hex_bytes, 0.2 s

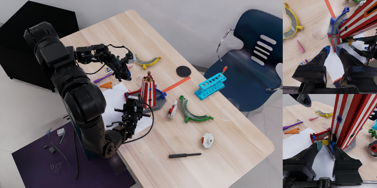R -16 1042 680, 19 33 93, 98 0 -20, 21. L -46 975 775, 57 82 -2, 11 -11 -99, 16. Camera 1094, 1 82 57, 100 -1 0

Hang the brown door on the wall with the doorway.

7DD8027FF8057FE7F9FFF800800800800800800D21
